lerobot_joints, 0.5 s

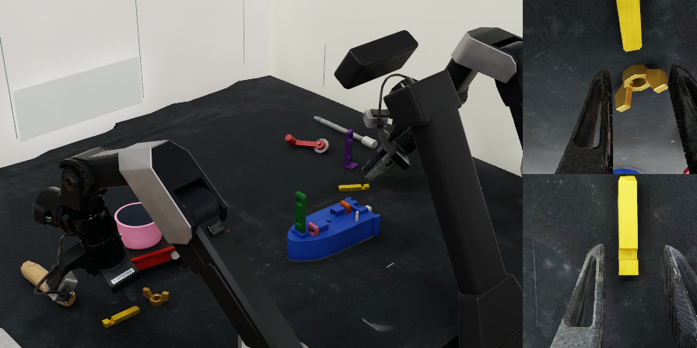R joints -8 94 -58 0 40 -48, 404 -274 42, 44 56 -71, 79 -62 0, 34. L joints 15 110 -114 70 -21 -67, 405 342 54, 3 -29 -96, 98 -17 8, 34. Camera -491 881 843, 64 -60 -49, -68 -73 0
{"right_j1.pos": -7.7, "right_j2.pos": 93.6, "right_j3.pos": -58.0, "right_j4.pos": -0.2, "right_j5.pos": 40.0, "right_j6.pos": -47.9, "right_grip.pos": 36, "left_j1.pos": 15.3, "left_j2.pos": 109.6, "left_j3.pos": -113.9, "left_j4.pos": 69.9, "left_j5.pos": -21.3, "left_j6.pos": -67.1, "left_grip.pos": 36}

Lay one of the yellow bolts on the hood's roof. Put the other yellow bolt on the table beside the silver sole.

{"right_j1.pos": -7.6, "right_j2.pos": 93.6, "right_j3.pos": -58.0, "right_j4.pos": -0.2, "right_j5.pos": 40.0, "right_j6.pos": -47.9, "right_grip.pos": 36, "left_j1.pos": 18.4, "left_j2.pos": 113.7, "left_j3.pos": -119.5, "left_j4.pos": 74.0, "left_j5.pos": -20.6, "left_j6.pos": -68.3, "left_grip.pos": 36}
